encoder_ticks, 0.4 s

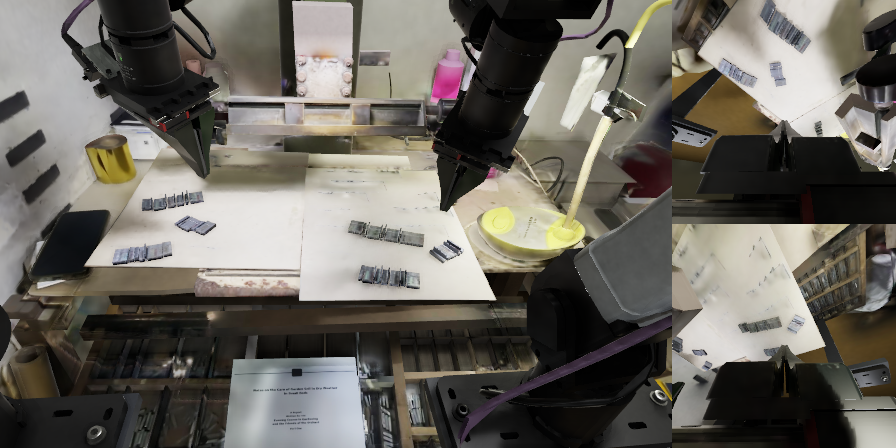R joints 6 71 46 -48 3 42, 225 -190 86, 29 -2 -96, -56 -81 -15, 0. L joints -23 88 66 -58 -5 -72, 262 101 111, 19 1 -98, 75 -64 14, 0. Camera -162 -10 347, 79 -10 -61, -9 -100 4
2118,2857,2575,1497,2082,2522,0,1791,3046,2796,1388,1993,1226,0

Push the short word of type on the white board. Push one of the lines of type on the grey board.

2124,2888,2501,1573,2084,2591,0,1757,3113,2742,1464,2027,1053,0
